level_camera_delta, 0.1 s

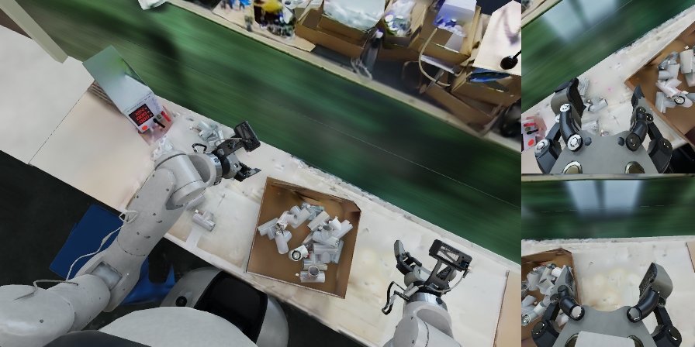R 407 709 10, 40 59 71, 87 0 -49, 121. L -33 715 272, 56 69 46, 54 11 -83, 84. Camera 916, 0 95 30, 100 0 0

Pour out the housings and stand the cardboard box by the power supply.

R518500486500505499500 L517503496500508503487
